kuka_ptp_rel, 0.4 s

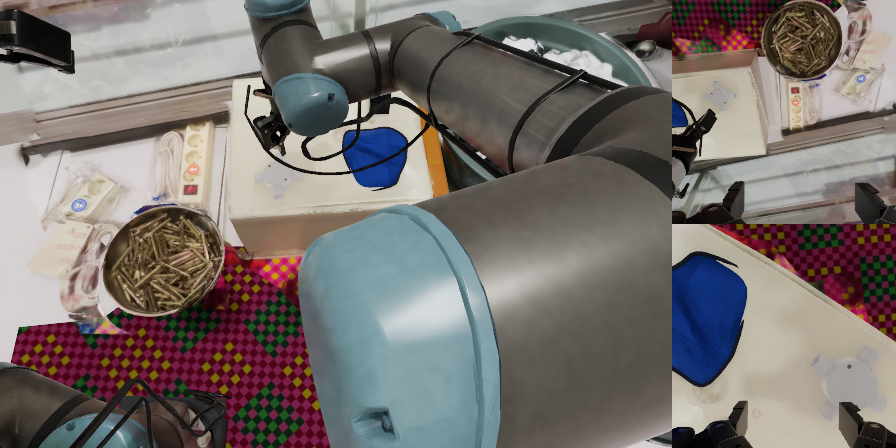R joints 110 -68 102 -124 -90 -18, 509 71 266, 0 0 -100, -61 79 0, 75. L joints 71 -126 113 -103 -81 -16, 378 305 600, 46 1 -89, 0 100 1, 88. Camera 75 -11 949, 37 2 -93, 3 -100 -1

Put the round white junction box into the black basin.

R: PTP_REL {A1 1.73, A2 -0.30, A3 1.11, A4 -0.91, A5 -0.14, A6 -1.84}
R: GRIP(75.7)
